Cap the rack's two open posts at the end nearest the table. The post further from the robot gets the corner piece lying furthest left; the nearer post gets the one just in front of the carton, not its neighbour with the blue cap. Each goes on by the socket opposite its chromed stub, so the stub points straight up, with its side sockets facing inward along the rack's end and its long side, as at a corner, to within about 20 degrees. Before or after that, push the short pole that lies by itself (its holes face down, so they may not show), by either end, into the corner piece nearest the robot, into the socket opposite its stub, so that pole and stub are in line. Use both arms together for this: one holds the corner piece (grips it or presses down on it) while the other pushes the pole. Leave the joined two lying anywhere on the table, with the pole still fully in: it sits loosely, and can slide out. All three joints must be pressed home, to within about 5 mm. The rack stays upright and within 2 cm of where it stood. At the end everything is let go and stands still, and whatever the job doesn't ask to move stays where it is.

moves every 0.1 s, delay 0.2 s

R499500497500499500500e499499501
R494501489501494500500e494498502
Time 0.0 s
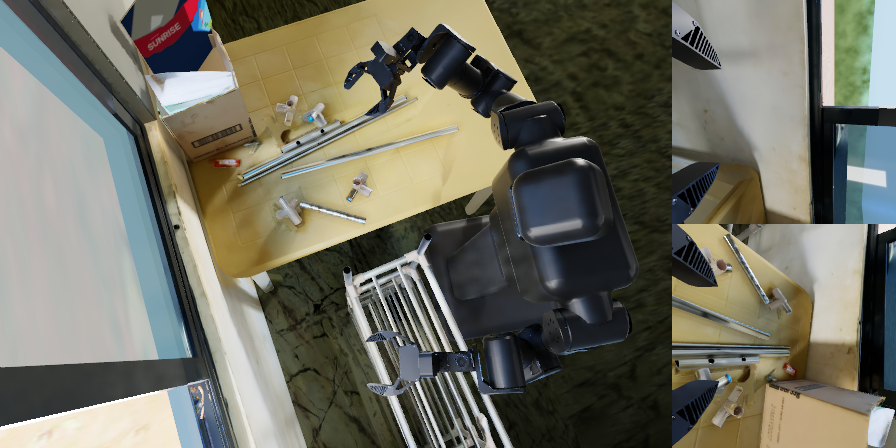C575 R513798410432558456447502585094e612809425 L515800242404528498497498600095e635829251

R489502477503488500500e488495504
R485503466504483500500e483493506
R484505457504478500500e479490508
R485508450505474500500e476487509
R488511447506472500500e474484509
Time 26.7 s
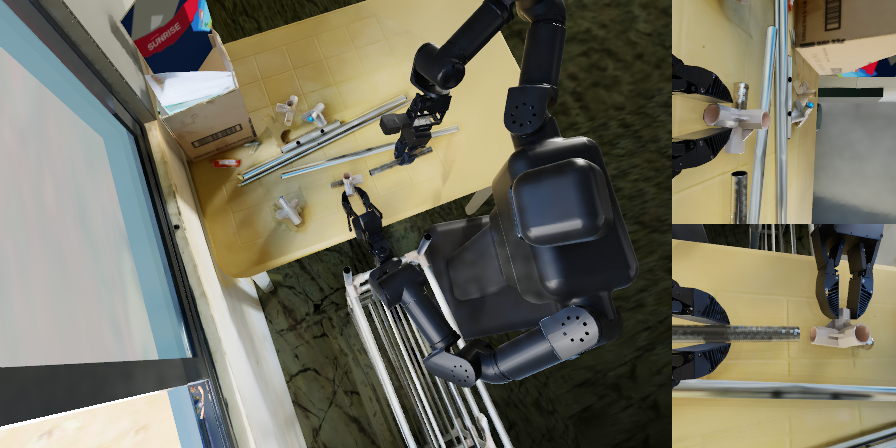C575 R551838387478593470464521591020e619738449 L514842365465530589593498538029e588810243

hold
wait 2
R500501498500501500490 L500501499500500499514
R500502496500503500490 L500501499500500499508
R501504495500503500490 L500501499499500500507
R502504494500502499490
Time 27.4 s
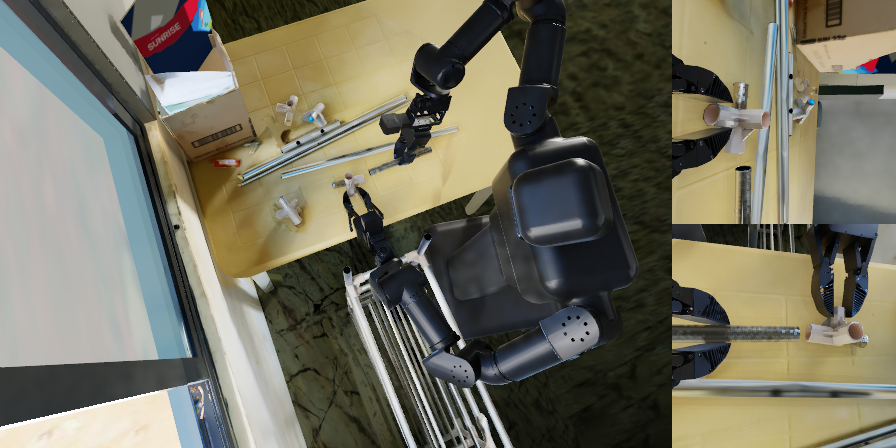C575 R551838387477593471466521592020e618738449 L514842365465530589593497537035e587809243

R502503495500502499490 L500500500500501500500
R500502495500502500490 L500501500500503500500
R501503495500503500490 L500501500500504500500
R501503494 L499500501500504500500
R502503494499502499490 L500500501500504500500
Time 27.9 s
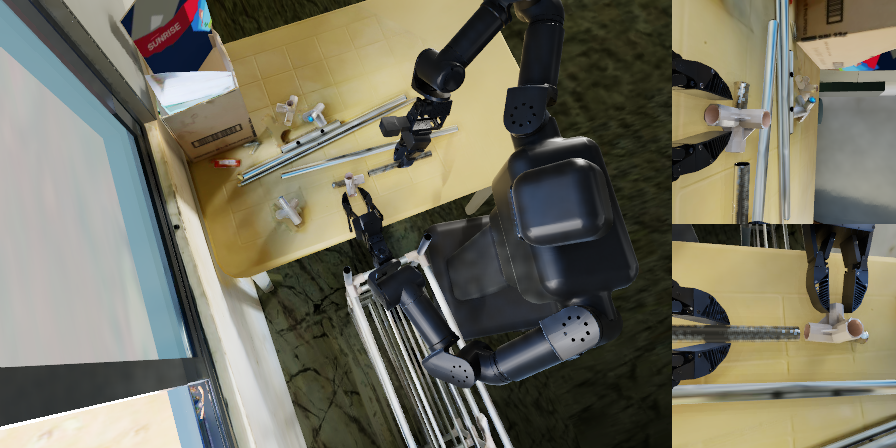C575 R551839386475593472471520594020e617739449 L514842364469531590594497534036e586809243

R501502496
R502502497500502499490 L500501500499502500500
R501502496 L500501501500503500500e493493500
R501503494500502500490 L499500501500504501500e492492501
R501503495500502500490 L500502500499504501500
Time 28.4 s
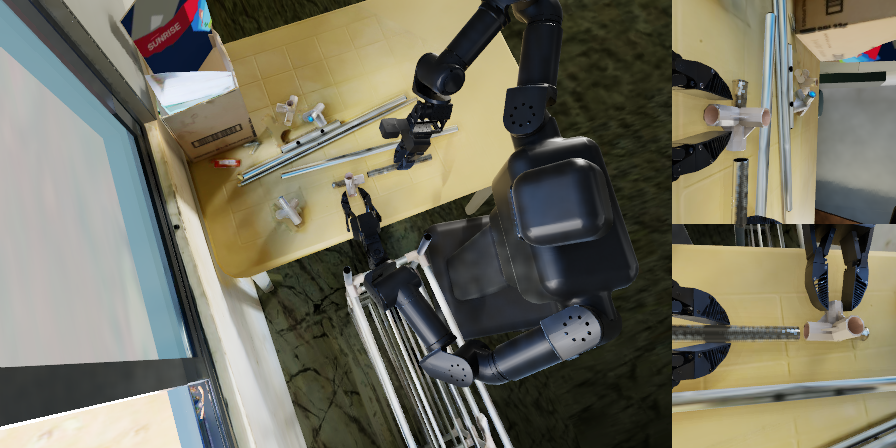C575 R551840384475593473474520594020e616739449 L514842365474530592596497529036e585807243

R502503495499502499490 L500501501499504500500
R501502496
R501501498 L499500500500501500464
L501500500500500500465
L501500500500500500474
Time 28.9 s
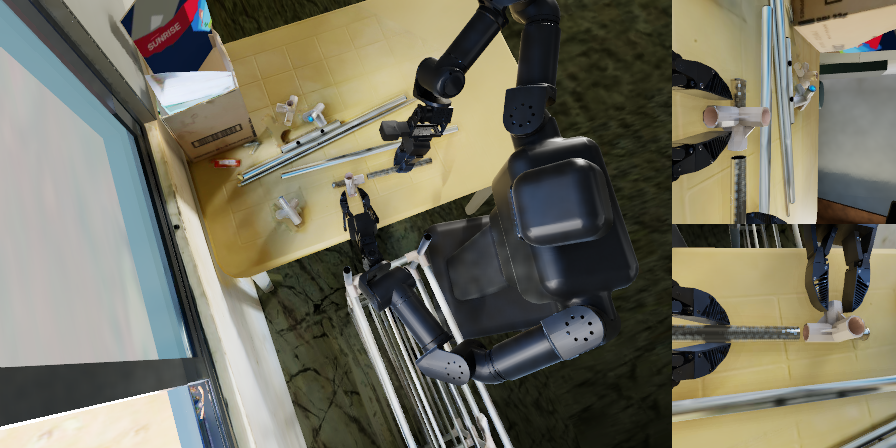C575 R551841383474593473477521595020e615740449 L514842365478531593597497524027e582805244

L501500500500500500474
L500501500500500500474
hold
hold
hold
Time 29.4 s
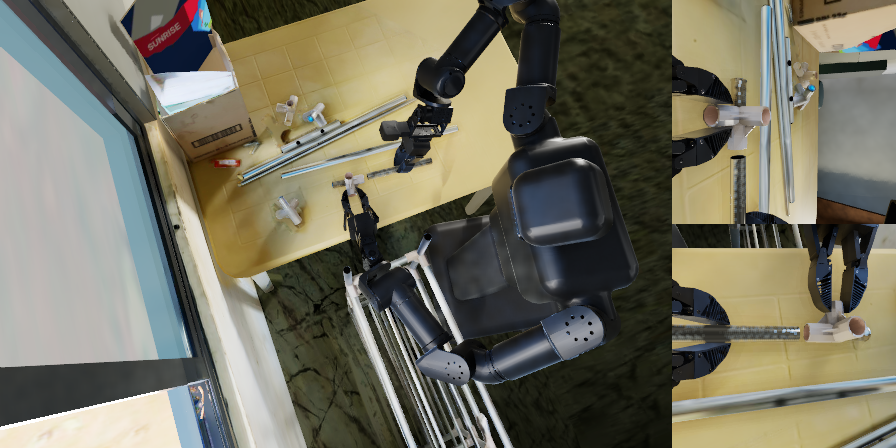C575 R551841383475593473477521595020e615740449 L514842365478531593597498524027e582805244

hold
R499501498
R497501497500501501490
R496501497
R497501497500502501490
R498501498
R498501498
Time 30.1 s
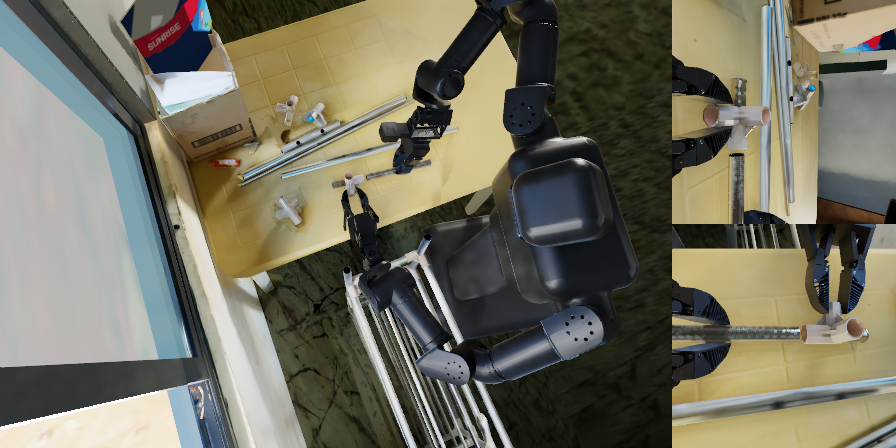C575 R549842382473593474479521595020e614741449 L514842365478531593597498524027e582805244

R497500499
R495500500
R494499500
R495499499
R495499499
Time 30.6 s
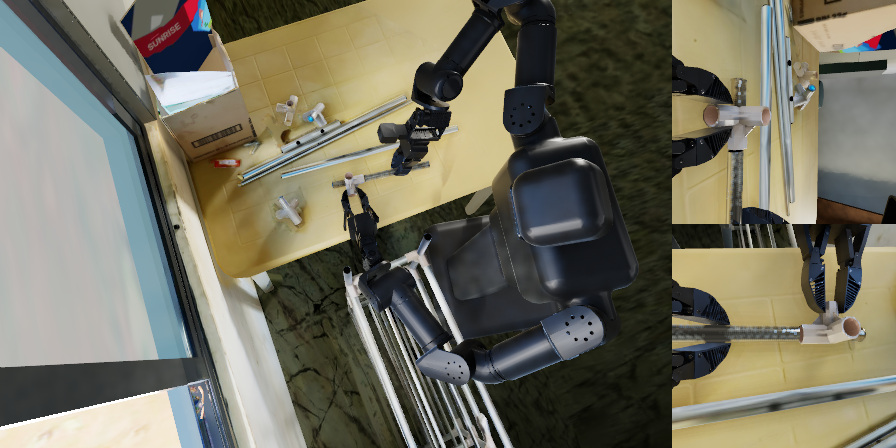C575 R548842381473593474479521596020e613742449 L514842365478531593597498524027e582805244

R494499500
R494499500
R493499500
R494498500
R495497500
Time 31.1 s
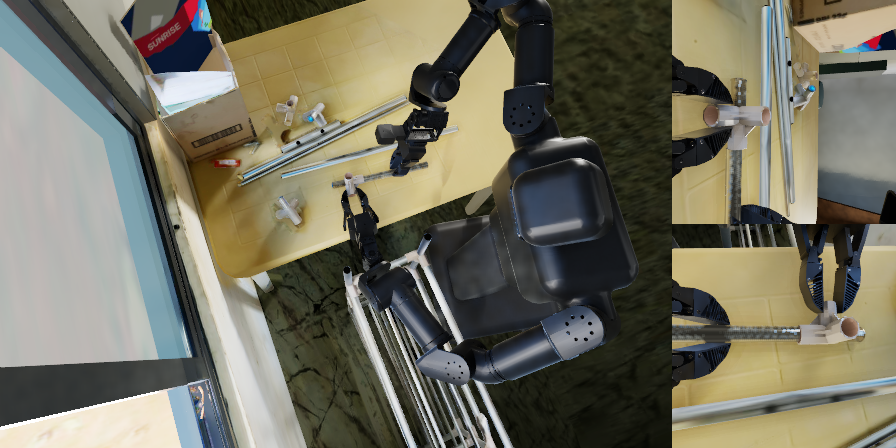C575 R547842380474593474479521595020e611743449 L514842365478531593597498524027e582805244

R495497500
R495498501
R495498501
R495497501
R495497501
R495498500
R495498500
R496497501
R497497501
R497497502
R496496503
R495496504
R495496504
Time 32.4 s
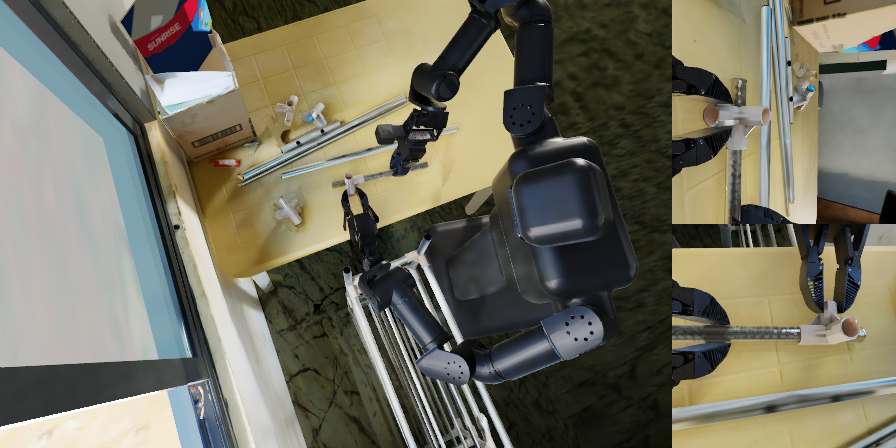C575 R548842381474593474479521595020e611743449 L514842365478531593597498524027e582805244

R495497504
R494497502
R494498501
R493498501
R491498500
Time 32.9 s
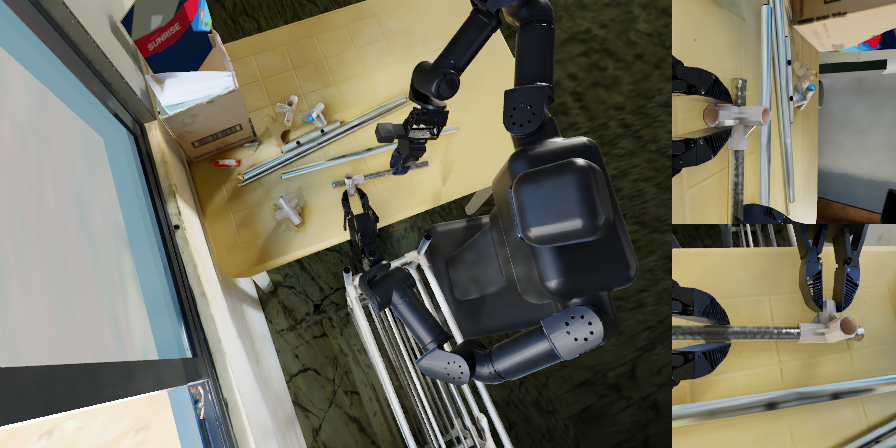C575 R548842381474593473479521595020e612743449 L514842365478531593597498523027e582805244

R490498500
R491498501
R492497501
R493497501
R493497501
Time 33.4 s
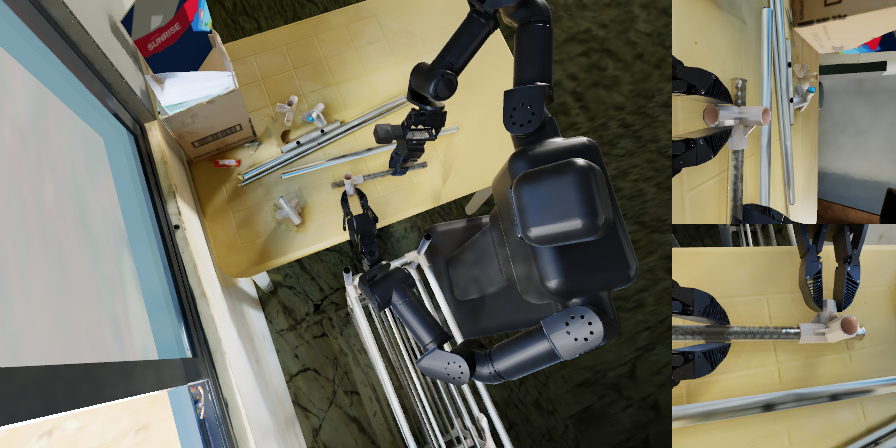C575 R547842381475593474479521595021e611743449 L513842365478531592597498524027e582805244

R493497501
R493497501
R493497501
R493497501
R493497501
R495497502
R497497502
R496496503
R498497502
R498497503 L498500498
R497496503 L498500499
R497497503 L498500498
R496499503 L498501498
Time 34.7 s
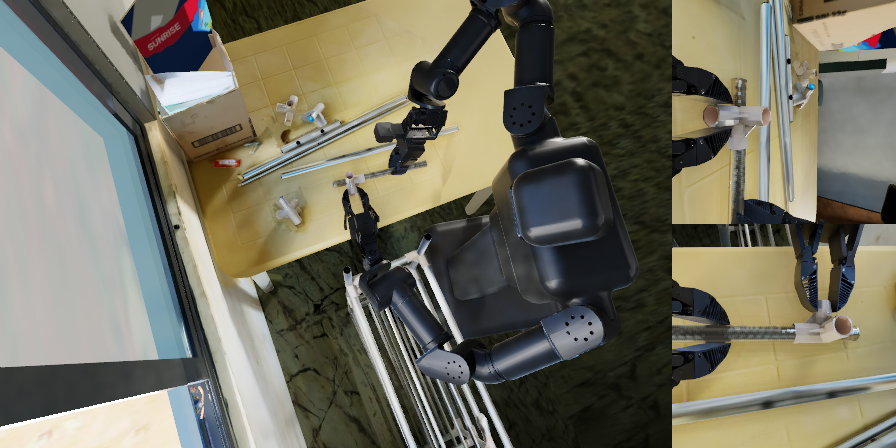C575 R547841381474593473479522595020e612743449 L515842365479531593597497523027e582805244

R496500502 L498501498
R497501502 L498501498
R497501501 L498501498
R498500500 L498501498
L498501498
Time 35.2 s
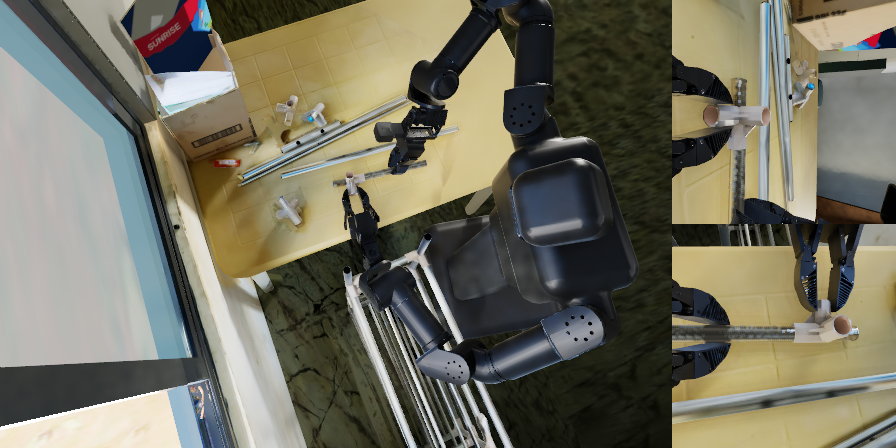C575 R546842382473593473479521595020e612743449 L515842365479530593597497523027e582805244

R499499499 L498501499
R499498499 L498501499
R498498500
R498497500
R498497501
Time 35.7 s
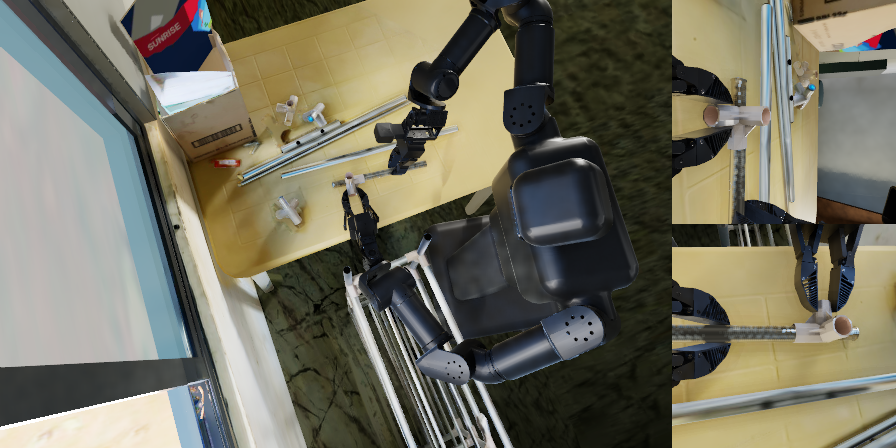C575 R546841381473593474479521595020e612743449 L514842365479531593597497523027e582805244

R497497502
R497496502
R496498502
R496500501
R494500501
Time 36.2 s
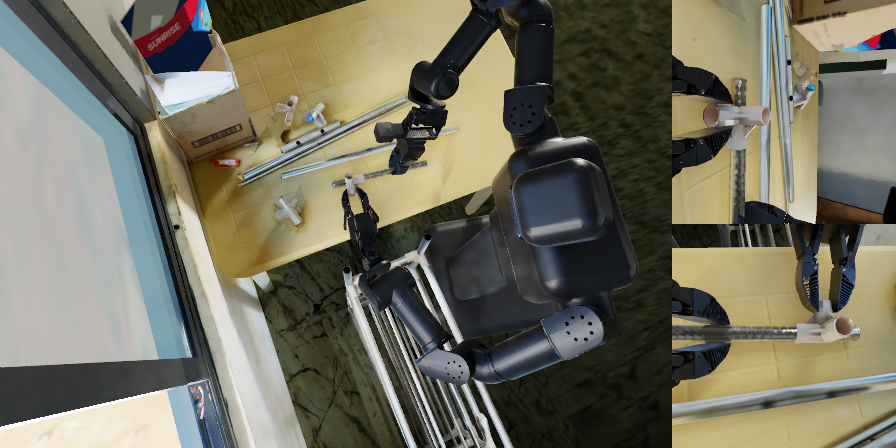C575 R547841381474593474479521595020e612743449 L514842365478531593597498523027e582805244

R494499500
R493499500
R494498501
R496498501
R497498501
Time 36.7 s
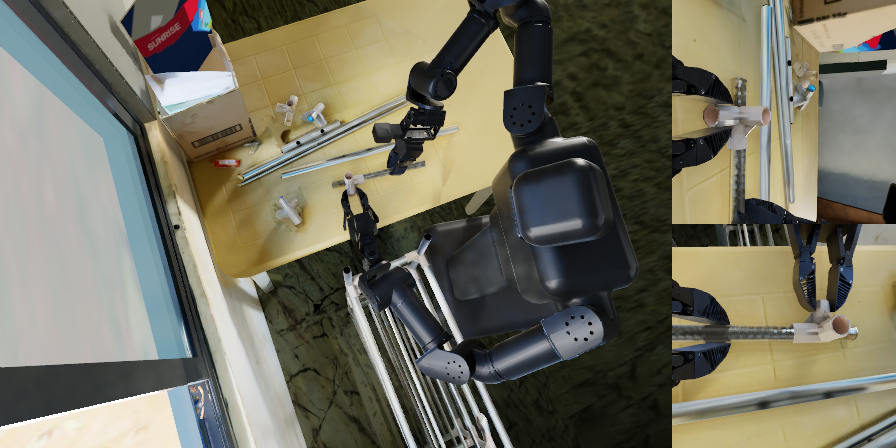C575 R545841381474593474479521595020e611743449 L514842365478531593597498524027e582805244

R497498501
R497499501
R497499501
R497499501
R497499501
R497499501
R498499501
R498499501
R498499501
R498499501
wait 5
R496500499499500499490
R491501497
R488501496
R490502496500499499490
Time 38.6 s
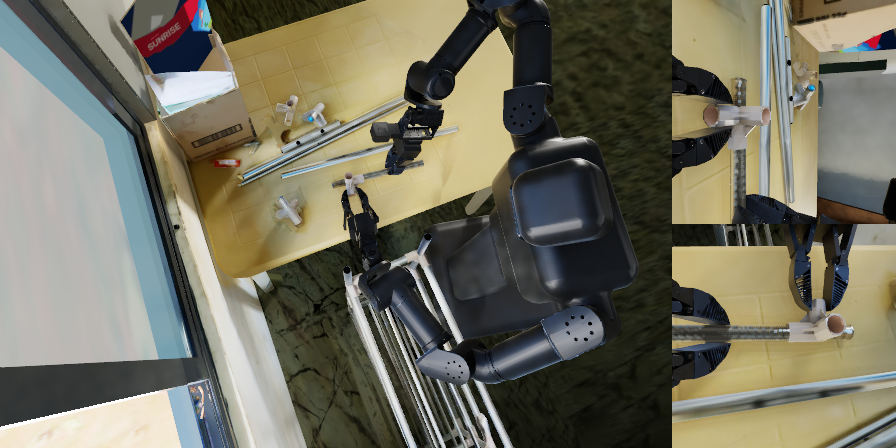C575 R542841381474593473479522595020e609744449 L514842365478531593597498524027e582805244

R491502496
R492502496499499498490
R495502497
R497501498 L502499501
R498500499500500500526 L504499502
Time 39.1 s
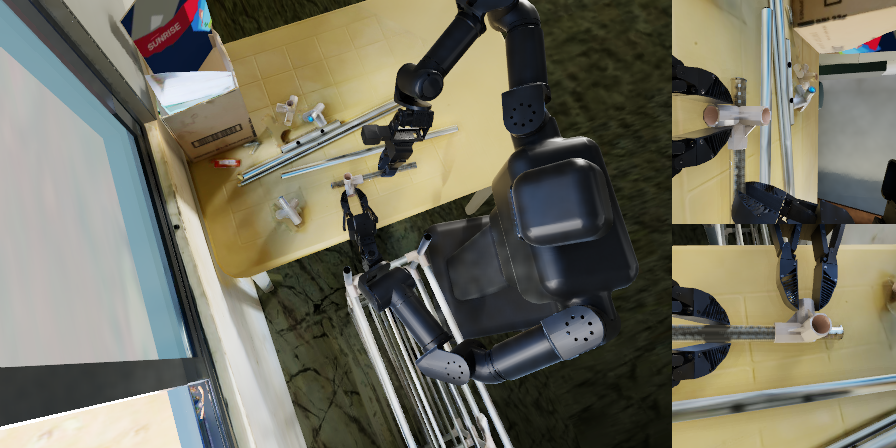C575 R538842379476593472478523595020e604748449 L513842364477531592597498524027e582805244

R499500500500500500526 L504500502
R499500499500500500523 L504500503
R504501497499500499510 L502499502
R504501497 L502499502
R504502498 L502500502
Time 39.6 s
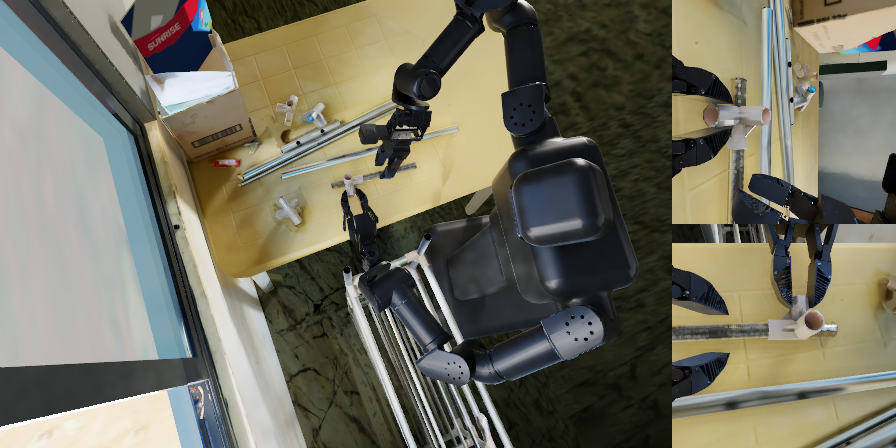C575 R537841380474593473479522595044e604748449 L514842365478531592597498524027e582805244

R505502498 L501500502
R505502498 L501500502
R507487501 L502499502
R510471503 L502499501
R507466503
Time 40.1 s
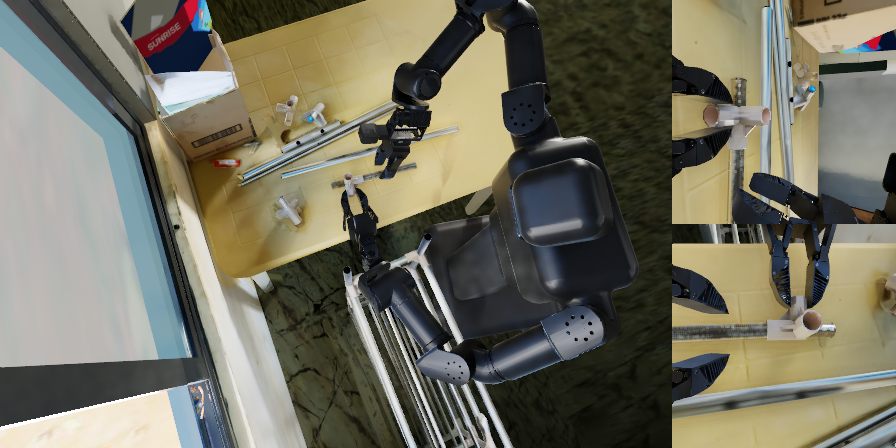C575 R538840380475593472479523595045e605747449 L514842365478531593597498524027e582805244

R505470501
R505472500
R504472501
R500480502503495500500
R494488504505492500500
